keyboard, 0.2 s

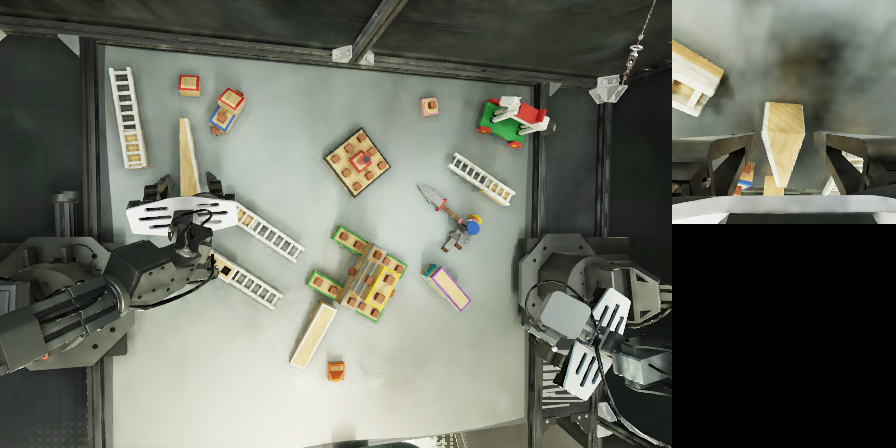R 467 516 -185, -2 100 -2, -51 -3 -86, 49. L -83 690 52, -4 86 50, -100 1 -10, 53. Camera 711, 24 97 -4, 97 -24 0

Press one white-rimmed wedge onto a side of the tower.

-
